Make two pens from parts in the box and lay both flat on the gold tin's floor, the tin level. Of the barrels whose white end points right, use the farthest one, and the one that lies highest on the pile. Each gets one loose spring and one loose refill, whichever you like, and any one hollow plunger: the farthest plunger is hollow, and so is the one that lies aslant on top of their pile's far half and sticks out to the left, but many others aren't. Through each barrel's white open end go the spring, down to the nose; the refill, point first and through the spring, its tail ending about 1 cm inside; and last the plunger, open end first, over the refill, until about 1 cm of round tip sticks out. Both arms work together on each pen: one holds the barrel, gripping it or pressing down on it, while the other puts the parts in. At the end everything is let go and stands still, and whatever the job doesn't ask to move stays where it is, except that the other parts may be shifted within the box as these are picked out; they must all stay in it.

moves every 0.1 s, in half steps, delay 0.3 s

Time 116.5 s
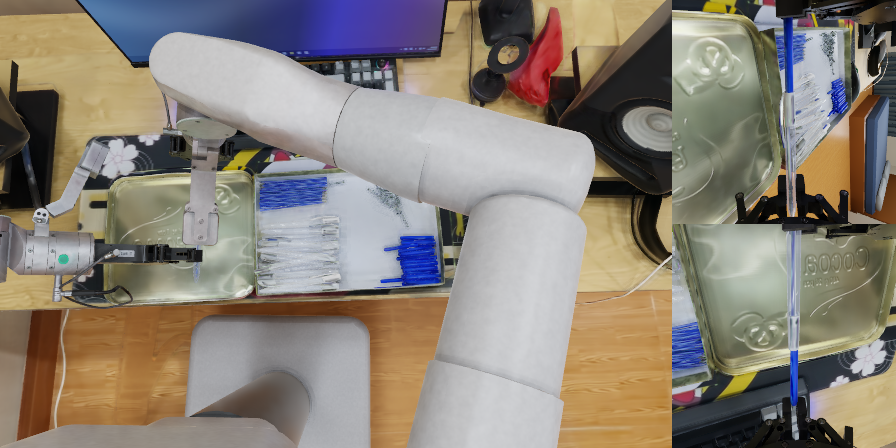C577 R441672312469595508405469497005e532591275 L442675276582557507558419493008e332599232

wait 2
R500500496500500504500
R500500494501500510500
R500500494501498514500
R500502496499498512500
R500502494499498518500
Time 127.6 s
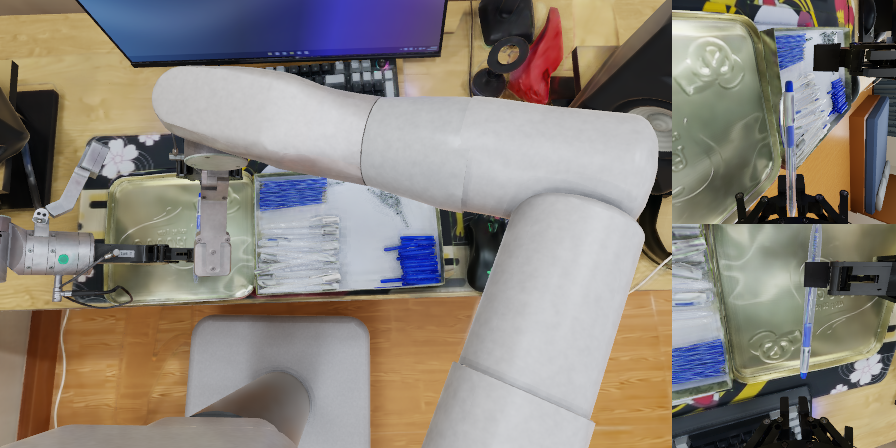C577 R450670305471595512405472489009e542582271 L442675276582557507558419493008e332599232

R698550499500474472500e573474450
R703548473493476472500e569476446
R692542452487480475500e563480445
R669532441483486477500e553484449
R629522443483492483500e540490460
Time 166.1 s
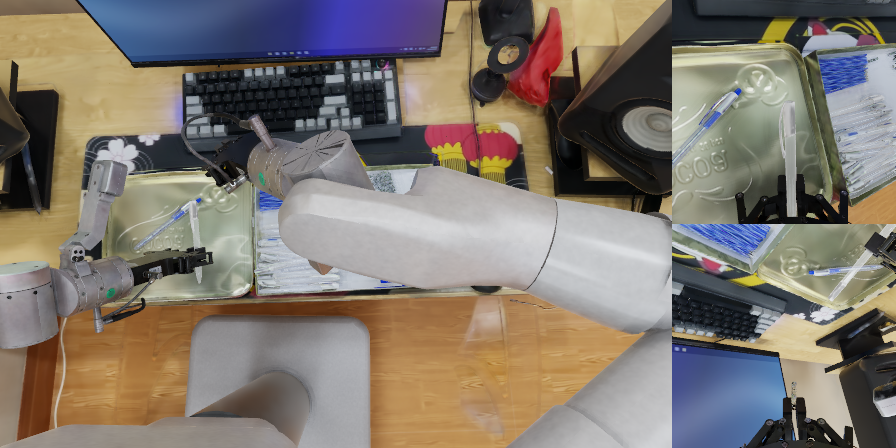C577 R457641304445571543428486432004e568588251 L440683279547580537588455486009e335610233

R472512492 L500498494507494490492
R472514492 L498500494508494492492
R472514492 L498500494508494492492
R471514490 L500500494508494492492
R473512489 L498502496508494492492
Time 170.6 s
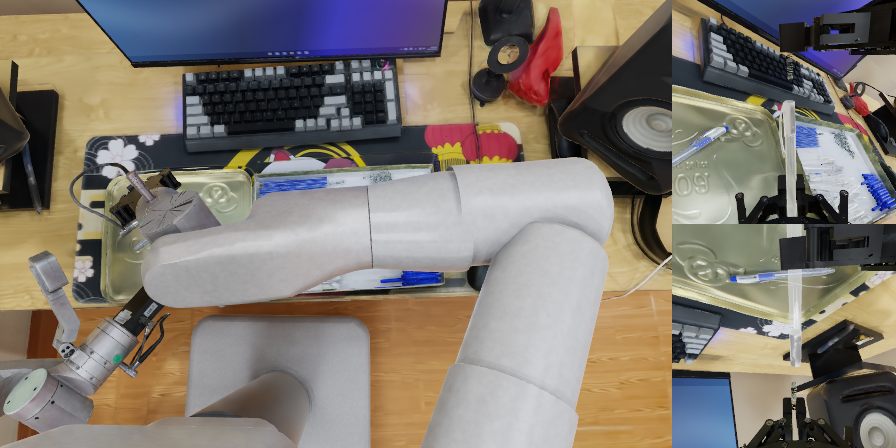C577 R425654295445572542429485432004e541599270 L440676279552530580573435477009e336620221

R502504498
R502504498
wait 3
R500502498
R502502496
R502504496
R502504496
R504504496
R504504496
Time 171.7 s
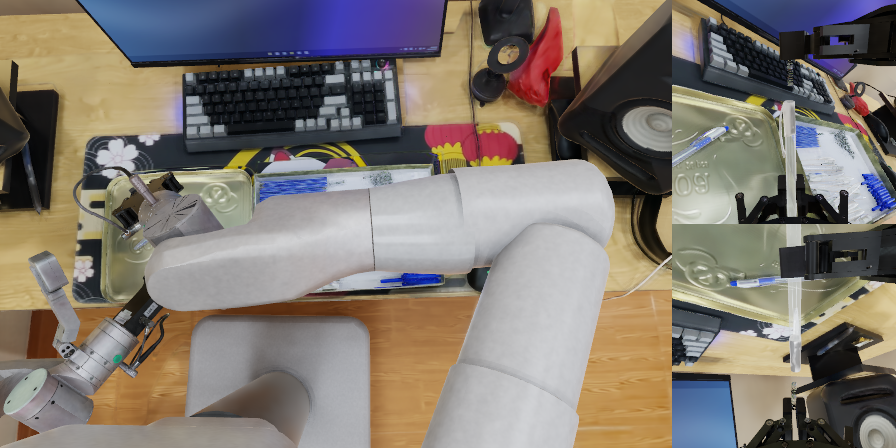C577 R426655294445572542429485432004e541600270 L440677279552530580573435477009e336620221

R504504498
R504506498
R504506498
R502504498
hold
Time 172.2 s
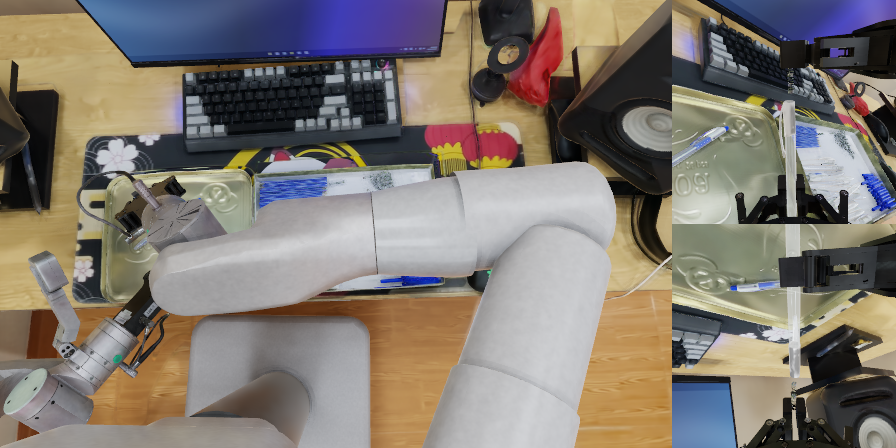C577 R427656294445572542429485432004e542600270 L440677279552530580573435477009e336620221

hold
hold
R498500498
R498500496
hold
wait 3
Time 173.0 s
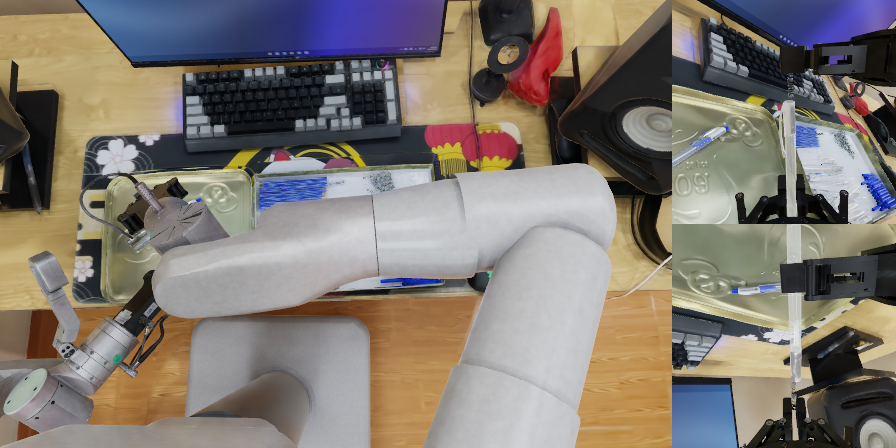C577 R427657293445572542428485432004e542601269 L440677279552530580573435477009e336620221

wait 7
R502502498
R502504498
R504504498
R504504500
R506504498
R506506498
R504506500
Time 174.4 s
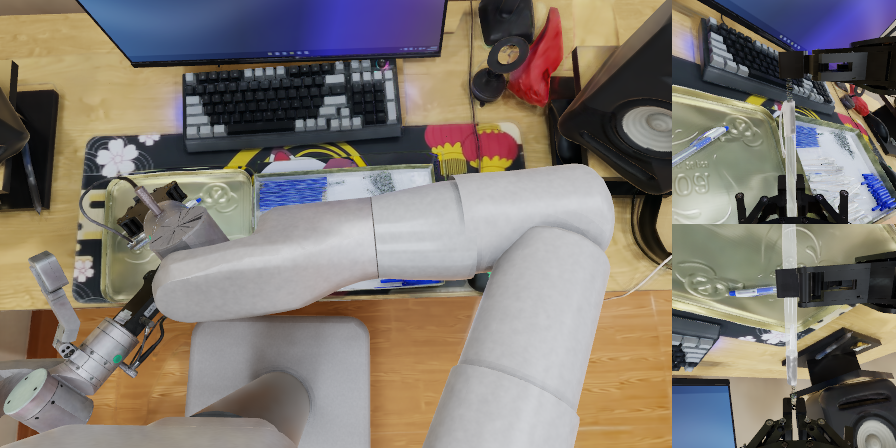C577 R427657292445572542429485432004e542601269 L440677279552530580573435477009e336620221

R504504500
R504504500
R504504500
R504504500
R504504500
R502504500
R502504498
hold
R498496504
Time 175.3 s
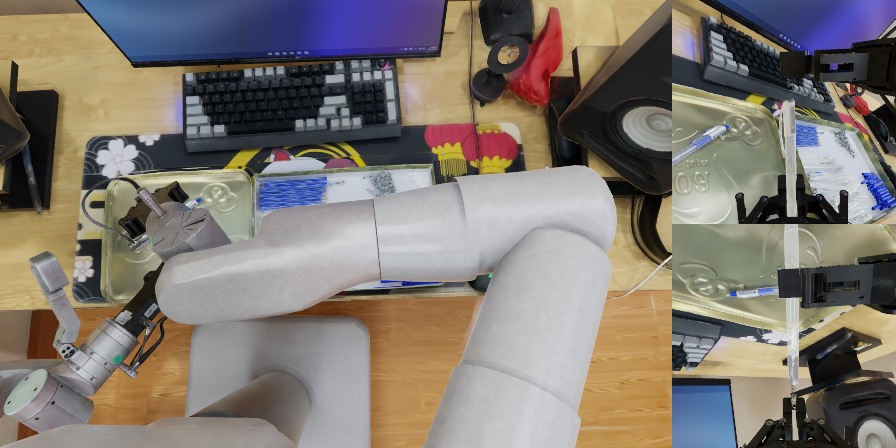C577 R427658292445572542429485432004e542601269 L440677279552530580573435477009e336620221

R498496504
R498496502
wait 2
R502502498
R504506494
R506508494
R506508494
R506508492
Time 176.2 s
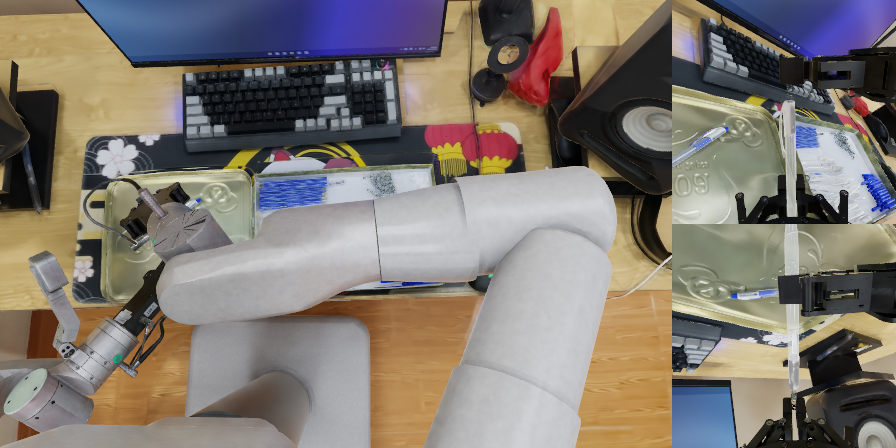C577 R428658292445571543428485432004e543602269 L440676279552530580573435477009e336620221

R506510492
R504508494
R502504496
R500502498498500500514
R502502498498500500506
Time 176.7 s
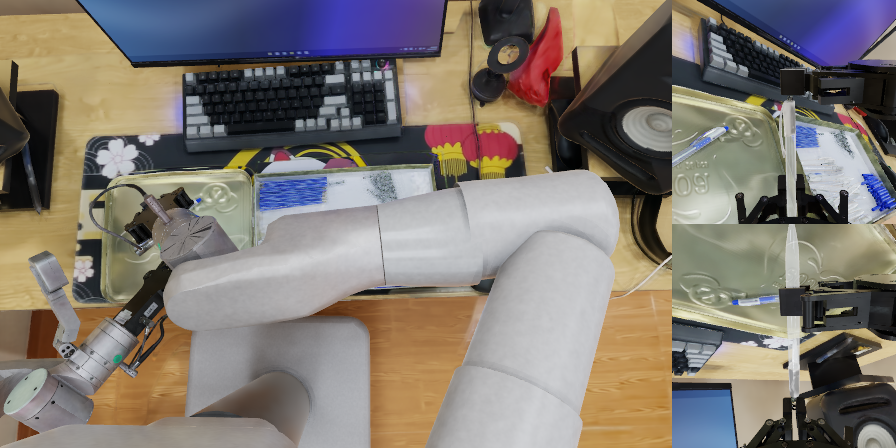C577 R428659291445572543428485432004e543602268 L440676279552530580573435477009e336620221

hold
hold
hold
hold
hold
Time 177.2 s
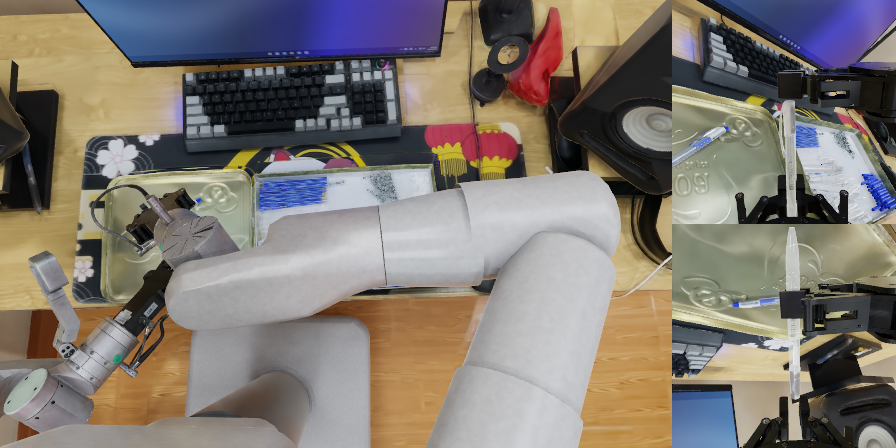C577 R429660291445572542428485432009e544602268 L440676279552530580573435477009e336620221

R494490504
R491480511
R489474517
R493484512
R496492508
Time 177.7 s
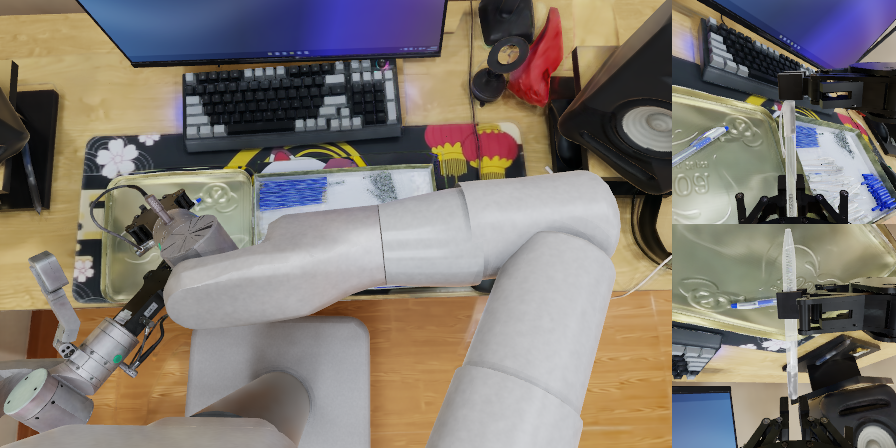C577 R428658291445572541429484432009e543602268 L440676279552530580573435477009e336620221

R498498504
R498498502
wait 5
R500500502502498500500e502496500
R498500506504492500500e504488500
R499500510508486500500e508480502
R503502516510480497500e512470501
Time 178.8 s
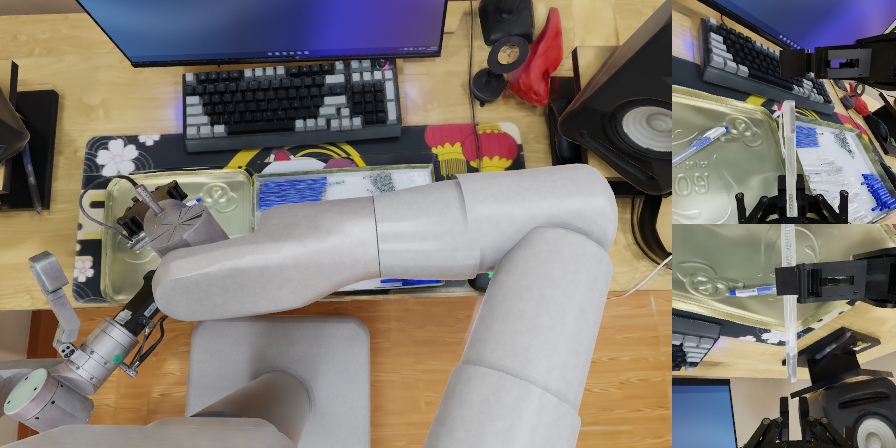C577 R427656292444572542429485431009e543600269 L440676279552530580573435477009e336620221

R507506516512474495500e516460499
R517510519514472493500e518454499
R529516516511470489500e520450497
R539520516509468485500e520448495
R551522515507468484500e520446493
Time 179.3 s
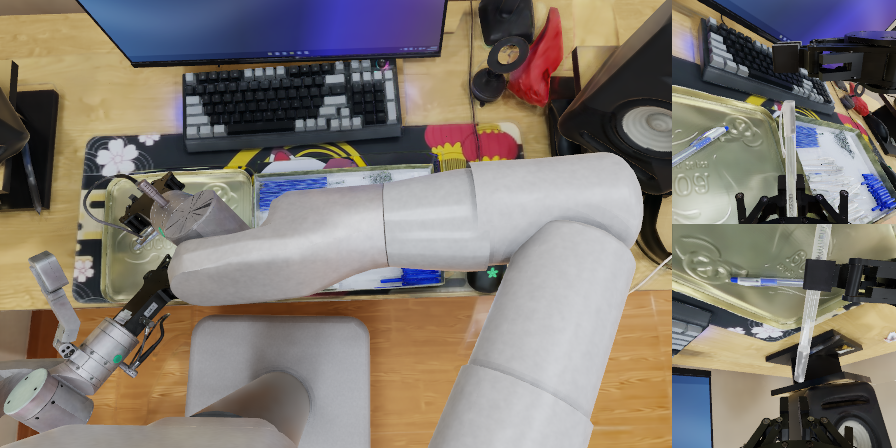C577 R426657294438569536442491419009e544594269 L440676279552530580573435477009e336620221

R561524515505472482500e520448491
R569524514503476480500e517454489
R567520512501480480500e515460489
R563516511499484482500e513466489
R550512507499488486500e510474491
